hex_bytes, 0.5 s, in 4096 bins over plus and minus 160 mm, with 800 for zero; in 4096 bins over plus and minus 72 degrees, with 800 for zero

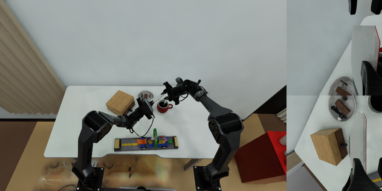R 120 775 532, -47 81 34, 51 57 -65, 27. L 42 818 508, 64 26 72, 50 57 -65, 5. Camera 1065, -1 82 57, 100 1 0

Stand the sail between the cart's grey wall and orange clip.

8428179308078147F9BB68027FC8028018037FDFFF
